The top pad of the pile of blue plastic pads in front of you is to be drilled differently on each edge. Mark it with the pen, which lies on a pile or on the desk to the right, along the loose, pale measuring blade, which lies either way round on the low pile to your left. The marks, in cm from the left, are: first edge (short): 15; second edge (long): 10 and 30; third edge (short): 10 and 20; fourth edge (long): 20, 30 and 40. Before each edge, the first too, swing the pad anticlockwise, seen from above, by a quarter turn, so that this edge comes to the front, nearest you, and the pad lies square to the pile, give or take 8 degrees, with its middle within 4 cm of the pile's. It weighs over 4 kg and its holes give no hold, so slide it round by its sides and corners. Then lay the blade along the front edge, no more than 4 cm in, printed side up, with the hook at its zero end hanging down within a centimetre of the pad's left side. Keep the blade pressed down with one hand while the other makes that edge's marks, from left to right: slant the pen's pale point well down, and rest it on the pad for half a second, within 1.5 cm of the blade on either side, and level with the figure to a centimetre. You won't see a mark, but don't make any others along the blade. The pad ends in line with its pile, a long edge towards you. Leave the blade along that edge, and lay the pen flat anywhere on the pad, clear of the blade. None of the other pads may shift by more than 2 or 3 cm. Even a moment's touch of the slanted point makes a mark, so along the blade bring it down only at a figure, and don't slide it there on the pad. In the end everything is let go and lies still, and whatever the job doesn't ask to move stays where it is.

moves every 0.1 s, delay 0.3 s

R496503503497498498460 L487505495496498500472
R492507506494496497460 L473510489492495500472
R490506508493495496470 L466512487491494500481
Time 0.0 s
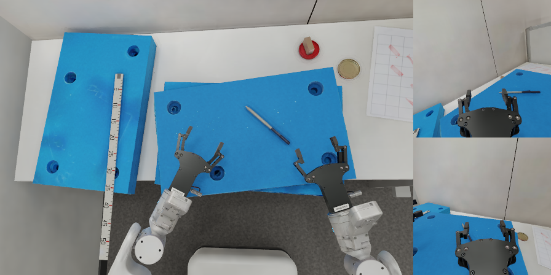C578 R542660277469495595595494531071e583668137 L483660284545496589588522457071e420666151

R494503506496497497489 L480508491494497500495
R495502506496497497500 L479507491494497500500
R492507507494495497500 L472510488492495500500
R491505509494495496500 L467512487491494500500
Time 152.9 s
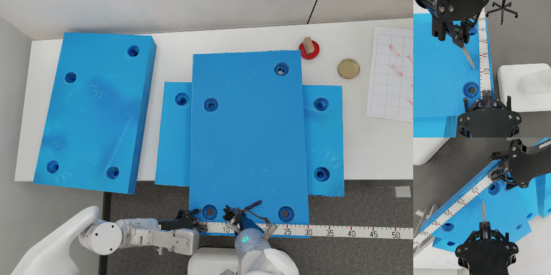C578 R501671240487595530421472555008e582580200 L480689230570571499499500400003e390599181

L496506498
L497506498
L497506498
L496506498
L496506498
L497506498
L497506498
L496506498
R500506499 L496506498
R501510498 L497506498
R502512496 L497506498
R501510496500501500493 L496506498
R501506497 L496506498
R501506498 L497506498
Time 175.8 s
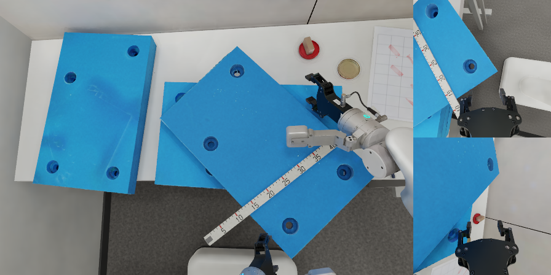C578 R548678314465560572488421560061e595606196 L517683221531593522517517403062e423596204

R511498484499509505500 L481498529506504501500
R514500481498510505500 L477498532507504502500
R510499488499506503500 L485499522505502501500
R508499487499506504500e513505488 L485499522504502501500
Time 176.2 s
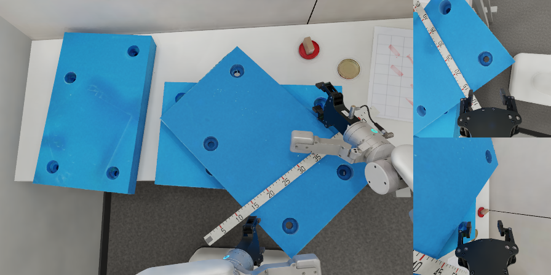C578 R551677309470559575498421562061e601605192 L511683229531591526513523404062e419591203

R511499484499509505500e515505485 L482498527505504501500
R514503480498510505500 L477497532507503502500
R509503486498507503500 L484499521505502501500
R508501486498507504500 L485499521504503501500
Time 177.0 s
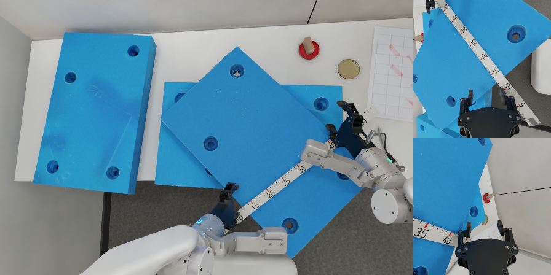C578 R561677297482560578522425562061e612606182 L498682249532588536501538408062e414585199

R512501483498509505500 L481498527505504501500
R513502481498509505500 L479499529506503501500
R509501487499506503500 L484501520504502501500
R507502489499506503500 L487500516503502501500
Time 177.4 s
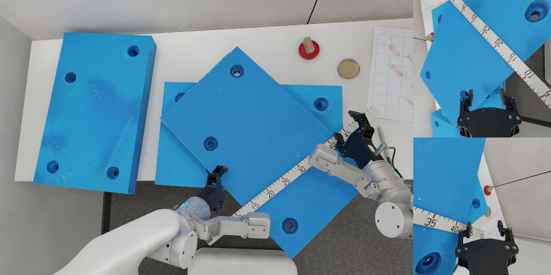C578 R566677290489561579535428560061e616606177 L490681262532585542494547412062e412585197

R507501489499506503500 L488499516504502501500
R506502489499505502500 L488499516503502501500e494507498
R505501492499504502500 L490500513502502500500e494508498
R503501493499503502500 L493501510502501499500
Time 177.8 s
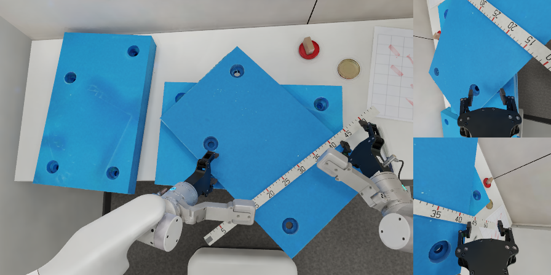C578 R570677286493561579543430557061e618607173 L485681268533583546490551414062e410585197

R503500495 L494501507
R502501495500502501500 L494501506501500501500
R503501495499502502500 L494501506501501501500
R502501495499502502500 L495501506
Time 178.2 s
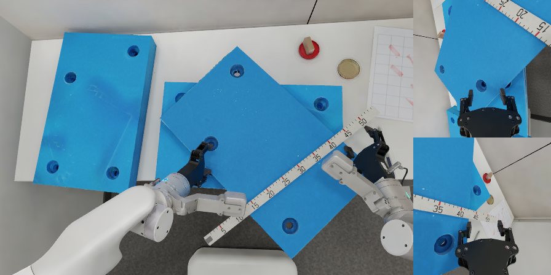C578 R572678282496562579548432556061e619607171 L482680274534581548488554417062e409587196

R503500496 L495501506501501500500e496507499
R501501497500501501500 L497501504e496507499
R500501498 L498502501
R498500499
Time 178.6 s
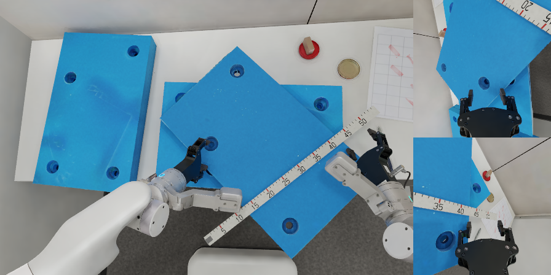C578 R573678281498562578550433555061e620607170 L480680276534580549486556418062e409587196

hold
hold
R505501491499505502500 L491500512503502501500
R510501484498509504500 L483499525506504502500
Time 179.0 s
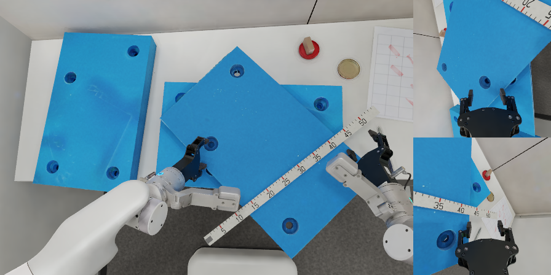C578 R573678281498562578551433554061e621608168 L480680277534580549486556418062e408588196

R510502483498508504500 L481501525505503502500
R511502483499509504500 L482502525505504501500
R512502482498510505500 L481501528505505501500
R511503483498509504500 L481501525505503502500
R512502484499509504500 L482501525505504502500e501514503
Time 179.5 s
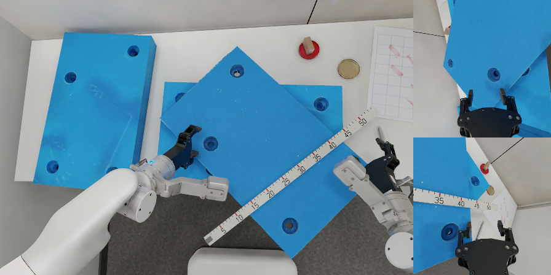C578 R577678275504563577560437549061e622608166 L474679286536577553481561423062e408590196

R511503481498510504500 L481502527505505502500e503517504
R511502483498509504500 L481501525505503501500
R510501484498508504500 L483500525505504501500
R513501482499510504500 L482500528506505501500
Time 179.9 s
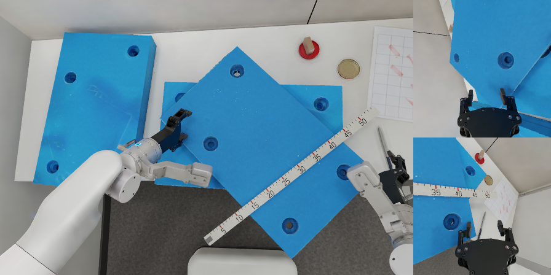C578 R582679267512566574572443539061e624608161 L466679298538573557474567431062e410594198

R511502484499509504500 L482501526505503501500
R510504485498508504500 L483502525505503502500
R510504485498509504500 L482501528506505502500
R509503487499508503500 L483501525505504501500
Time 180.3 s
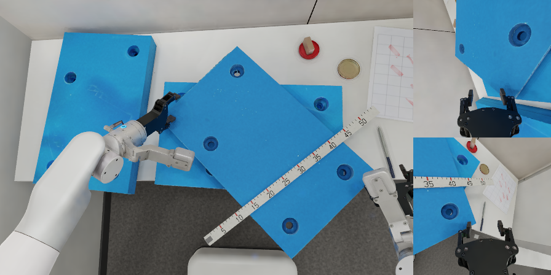C578 R587679260517568571580448531061e626608157 L458679309541569560469572438062e414600201

R504510493500504502500 L489511515503501501500
R501518497 L496520507
R500525497 L500527501
R499526498 L501527500
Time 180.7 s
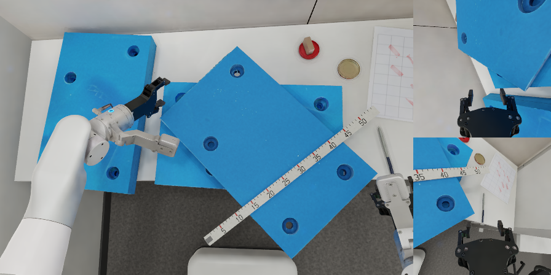C578 R590681256521570568585452523061e626608155 L453679318543565562464576445062e422608204

R496517501 L503517498
R494507503 L504507496
R493500504500499500500 L502500497
R493498504500498501500 L502498498
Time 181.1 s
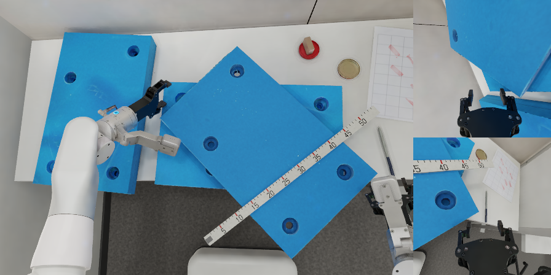C578 R590689256521570568585452523061e625610156 L452688319543565562464576445062e430617204

R492497504 L503499498500501500500
R490495505502499502500 L503499498
R489495508502498502500 L499500499
R487495512502497502500 L495500500
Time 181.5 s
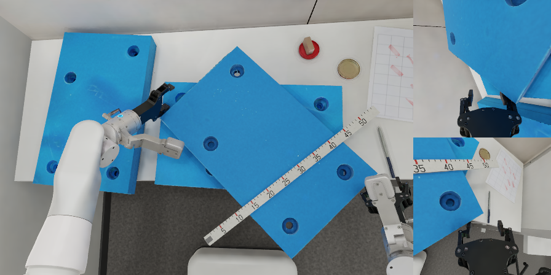C578 R588690256520571567585453524061e625611158 L454689317543565562464576445062e427616204

R484495516502497501500 L492500500500498499500
R482495518502497501500 L490501499
R480494522502496501500 L488500498500497499500
R478494525502495502500 L487498498500496498500
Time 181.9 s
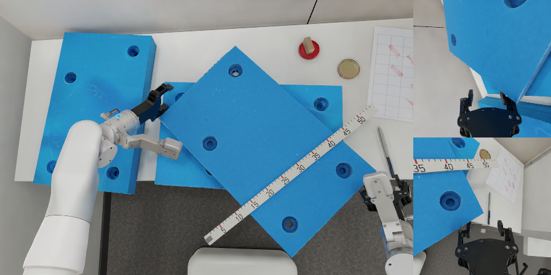C578 R587690259520571568584452525061e624611160 L452689317543565562465576445062e425615204

R478493526502495502500 L488499495498497498500
R478493526502495501500 L490499493497497497500
R479493527502494501500 L492499491497497496500
R478493527502493501500 L494499489496497496500
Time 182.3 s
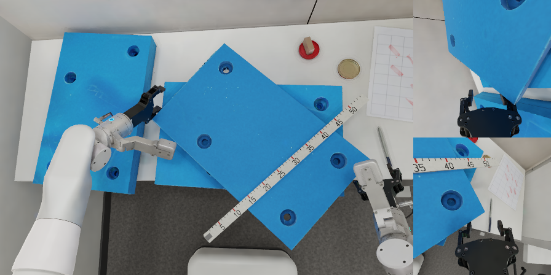C578 R584690266518571568583451528061e621613166 L446690316541566564469575442062e421614202

R479494526502492500500 L497500487495497495500
R480494526502492500500 L500499486494497494500
R481494526502491500500 L503500483493497494500
R481494526502489500500 L505500481493497494500
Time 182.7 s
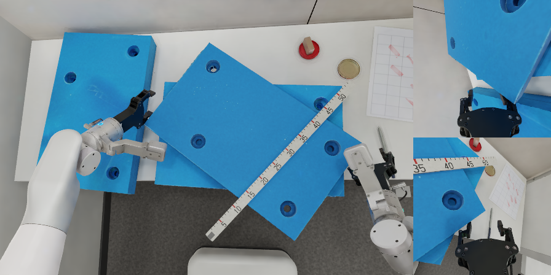C578 R581690276516570570579449534060e618613172 L440690312539567563476573436062e414611200

R482494527502489499500 L509500478493498493500
R483494527502489499500 L511500477492498493500
R484493527502488499500 L513500476492497493500
R485494526502488499500 L515499475492496493500e482495486
